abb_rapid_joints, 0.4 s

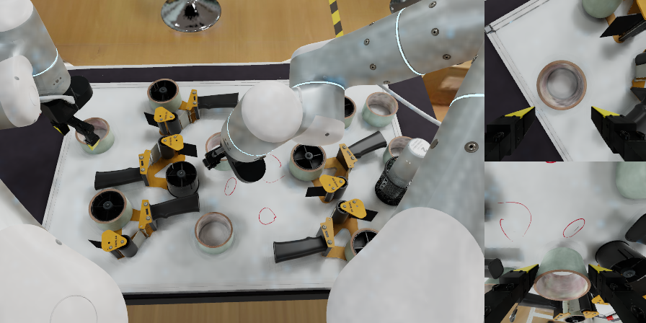R joints -129 39 -13 110 -108 66 -31, 662 6 76, 36 21 -91, -49 87 0, 83. L joints 136 51 44 105 27 67 -51, 726 371 84, 0 0 -100, -50 -86 0, 86. Camera 156 -15 894, 51 -1 -86, -2 -100 0
T_ROB_R: MoveAbsJ [-129.0,39.2,-12.6,109.8,-108.5,65.6,-31.1], vmax, fine, tool0;
T_ROB_R: g_MoveTo 82.9;
T_ROB_L: MoveAbsJ [136.2,51.0,44.4,104.6,27.1,67.1,-50.8], vmax, fine, tool0;
T_ROB_L: g_MoveTo 86.3;

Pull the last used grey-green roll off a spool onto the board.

T_ROB_R: MoveAbsJ [-128.1,34.9,-15.3,106.4,-111.9,67.0,-27.7], vmax, fine, tool0;
T_ROB_R: g_MoveTo 48.3;
T_ROB_L: MoveAbsJ [133.3,46.6,46.7,101.7,26.3,68.8,-51.5], vmax, fine, tool0;
T_ROB_L: g_MoveTo 86.8;
